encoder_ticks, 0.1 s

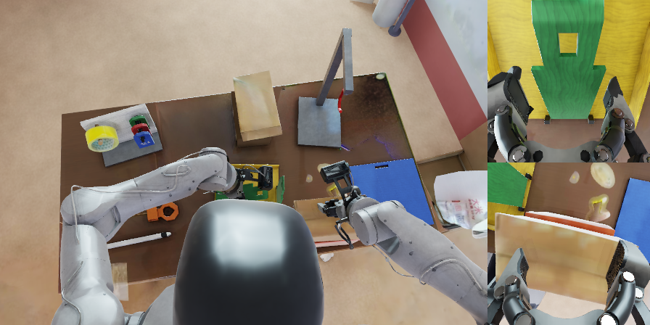R joints 22 -11 -27 -130 -3 27 49, 376 -243 200, 42 20 -88, 42 -91 0, 97. L joints 22 -65 -6 -83 33 -26 -54, 407 12 64, 4 -37 -93, -100 -9 0, 89. Camera 74 -3 1224, 35 2 -93, 10 -99 1
2294,1920,1737,567,2019,2358,2603,97,2299,1308,1979,1103,2426,1751,1430,89

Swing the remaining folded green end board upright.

2294,1920,1737,567,2019,2358,2603,98,2305,1300,1984,1114,2433,1751,1438,90
